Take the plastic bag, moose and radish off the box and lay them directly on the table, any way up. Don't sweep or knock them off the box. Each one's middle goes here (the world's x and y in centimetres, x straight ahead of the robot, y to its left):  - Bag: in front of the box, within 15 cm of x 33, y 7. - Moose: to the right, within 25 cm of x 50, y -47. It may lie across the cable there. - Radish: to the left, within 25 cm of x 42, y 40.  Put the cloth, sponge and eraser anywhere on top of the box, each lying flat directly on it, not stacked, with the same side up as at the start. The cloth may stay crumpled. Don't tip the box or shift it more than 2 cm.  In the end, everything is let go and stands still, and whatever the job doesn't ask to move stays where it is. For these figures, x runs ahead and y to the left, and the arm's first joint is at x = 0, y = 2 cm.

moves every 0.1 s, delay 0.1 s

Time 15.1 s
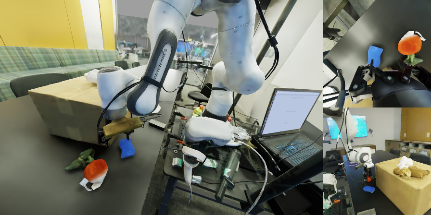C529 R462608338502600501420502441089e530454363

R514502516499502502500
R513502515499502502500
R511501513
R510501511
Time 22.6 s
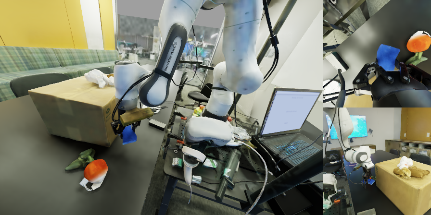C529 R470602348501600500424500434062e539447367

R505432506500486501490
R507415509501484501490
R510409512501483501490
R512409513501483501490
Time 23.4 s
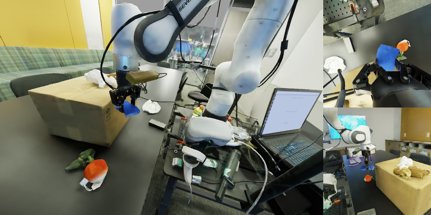C529 R469562352500600500447500415062e567434366

R456451518500486500490
R451466518500487499490
R452478517500489499490
R449488516501489498490
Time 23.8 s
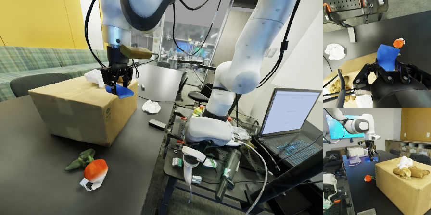C529 R459546356499600499460498408062e569434367

R447494517502489498490
R447496517502490498490
R445500518502490499490
R444503519502489499490
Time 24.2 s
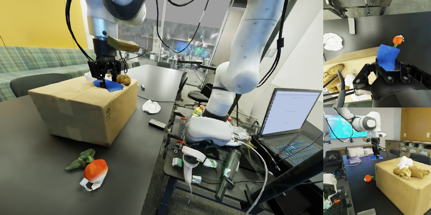C529 R446543359499600498470498405062e558437369

R446505519503489499490
R448514519503489499490
R450521518503489499490
R455525517502490499490
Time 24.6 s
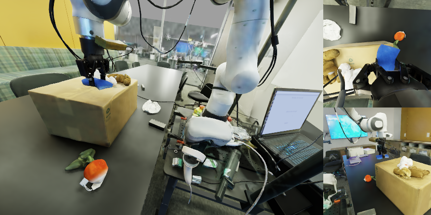C529 R433545363499600498480498402062e547442372

R465531514502492499490
R475534511503494499490
R483531509503496500490
R486525507503497501490
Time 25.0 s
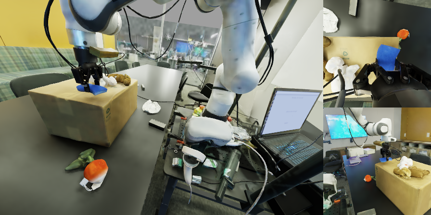C529 R426555365502600497487497401062e537447374

R488515506503498502521
R489508506503498503521
R490502505503499503521
R491500505504499503513
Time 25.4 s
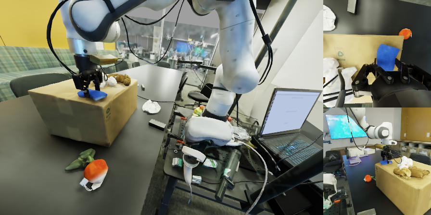C529 R425560365502600497488497401074e534450374

R492490506504499502500
R492480505504499502500
R494459512503498502500
R498442519503497501500
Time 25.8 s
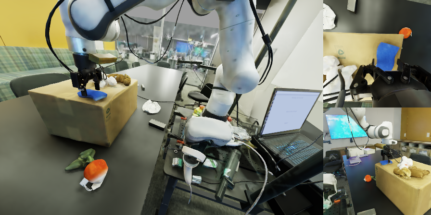C529 R423558365501600497489497401083e534449374

R504435536503495501500
R507436550503494501500
R509452555502494500500
R509467554501495500500
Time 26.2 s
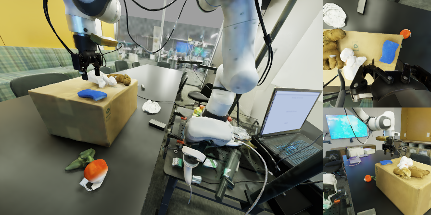C529 R423541374500600499494499400083e539446376

R507479547501496499500
R505489545500496499500
R504493543500496500500
R503495542500496500500
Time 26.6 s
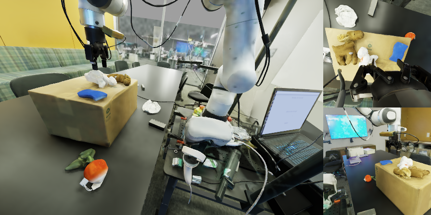C529 R425535389500600500498500400083e542444378

R502495531
R501497526
R500498522501498500500
R499499521
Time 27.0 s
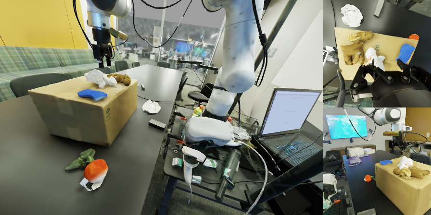C529 R427534399500600500501500400083e542444381

R499500520
R498501518500499500500
R497501516
R496501515500499500500
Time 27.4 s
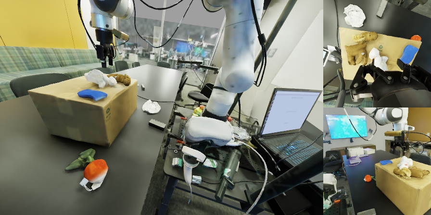C529 R428535404500600500503500400083e543444382

R496501514
R496500514
R495500512500499500500
R495500510
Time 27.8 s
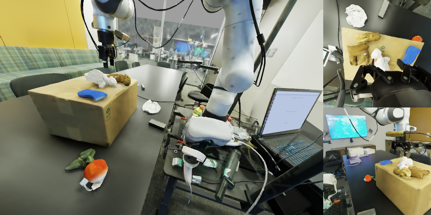C529 R428535407500600500504500400083e542444383

R495500507
R495499505
R495499504
R495499504
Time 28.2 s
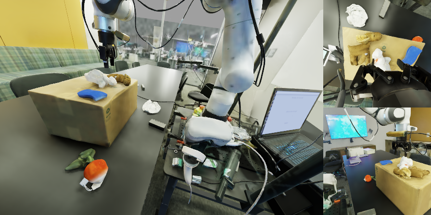C529 R428535408500600500505499400083e542445383

R495499504
R496499504
R497500503
hold
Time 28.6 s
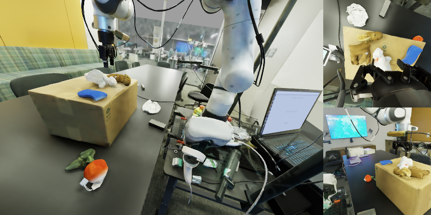C529 R427535409500600500505500400083e541445383

hold
hold
hold
hold
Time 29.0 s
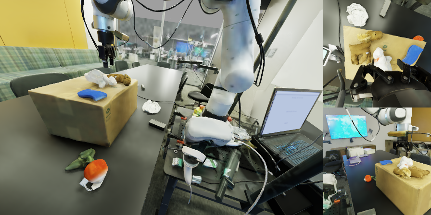C529 R427535409500600500505500400083e541446384

hold
hold
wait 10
R505498501500508500485
R509497504500516500485
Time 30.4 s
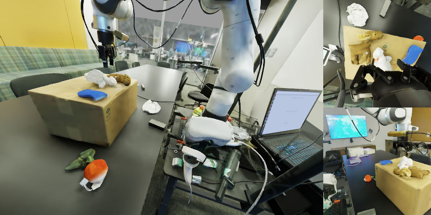C529 R426535409500600500504500400081e541446383

R513497506501522500489
R517496506501525500500
R519497504501527500500
R520497503501528500500
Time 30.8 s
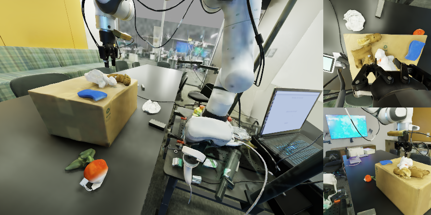C529 R428534412500600499485499401067e542445383

R521498503501528500500
R521499504501528500500
R520500504501528501500
R520501504501528501500
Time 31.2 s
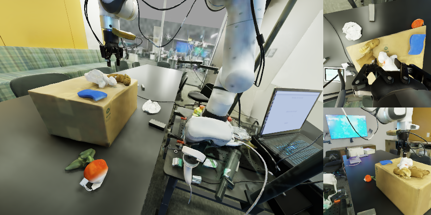C529 R433533414501600500459500409067e545443383

R519501504501528501500
R518502504501528501500
R517503504501528502500
R516504504501528502500
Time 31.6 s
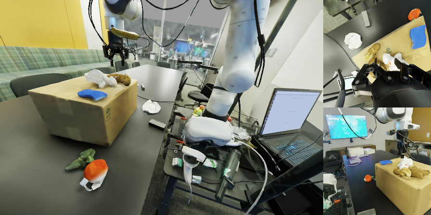C529 R437533416502600499436501423067e548441382

R516504504501528502500
R516505504501527502500
R516505504502527502500
R516506504502528502500
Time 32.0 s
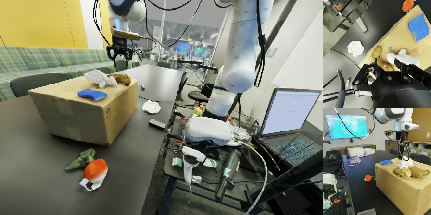C529 R442534418502600499418501443067e551440381

R515506504502526502500
R514506503502524502500
R512506502501520502500
R511506502501519502500
